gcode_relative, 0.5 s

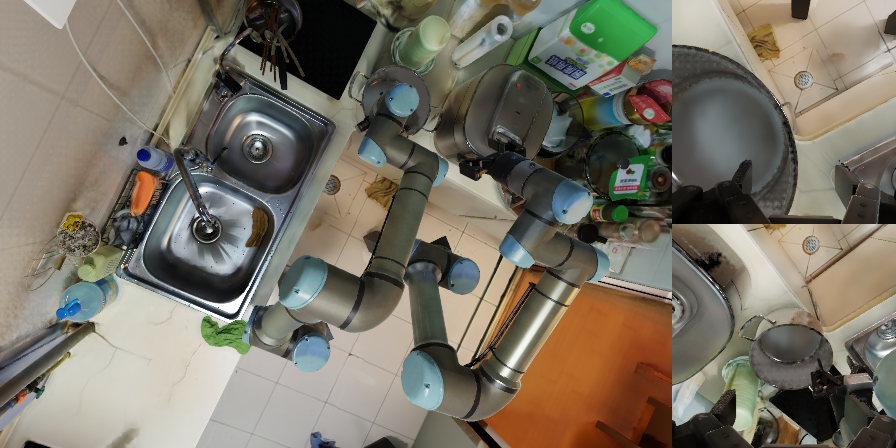R 373 -323 618, 47 -1 -88, -1 100 -1, 88. L 553 -198 341, 1 -5 -100, -17 98 -5, 70. Camera 478 213 1555, -14 -15 -98, -39 -90 19

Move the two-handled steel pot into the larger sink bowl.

T2 G91 G1 X-0.1 Y-0.1 Z-14.8 A-0.1 B-0.1 C0.0 S38.4
